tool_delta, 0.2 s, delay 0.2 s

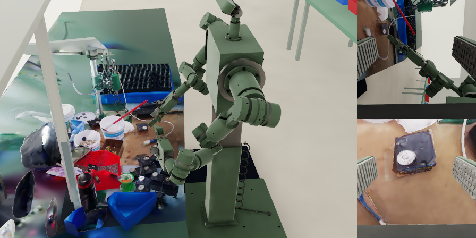R -151 1212 1753, -64 77 7, 10 -1 100, 84. L -97 1012 1349, -28 16 95, 1 -99 17, 83. Base. Head 0 55. Camera 1288, 0 56 83, 100 0 0

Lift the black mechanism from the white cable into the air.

R499497546502501499501 L500500500500500500502 B500500500
